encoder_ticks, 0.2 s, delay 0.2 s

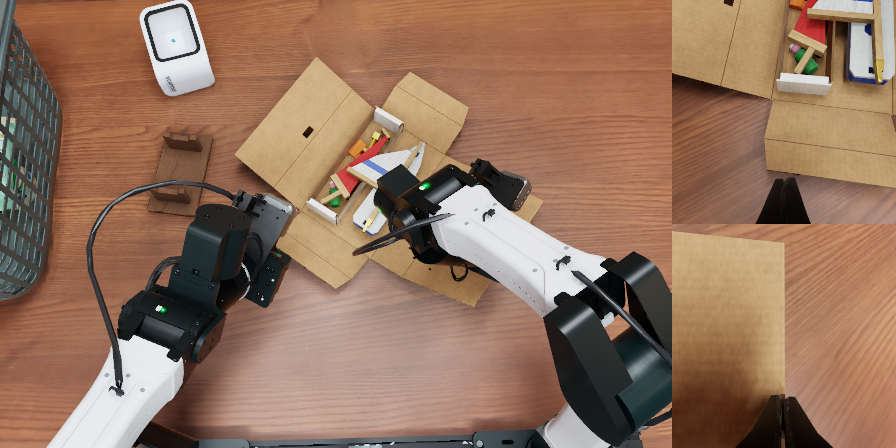R joints 32 104 66 -72 39 71, 271 -204 86, 16 -65 -74, -55 -68 48, 3. L joints -22 64 34 -19 3 5, 273 113 122, 58 -33 -74, -50 -87 0, 0. Camera 31 32 901, 32 -1 -95, -3 -100 0
2415,3234,2796,1234,2488,2854,3,1798,2777,2435,1833,2084,2101,0

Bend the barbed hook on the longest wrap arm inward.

2415,3233,2794,1235,2488,2848,24,1798,2777,2435,1833,2084,2101,0
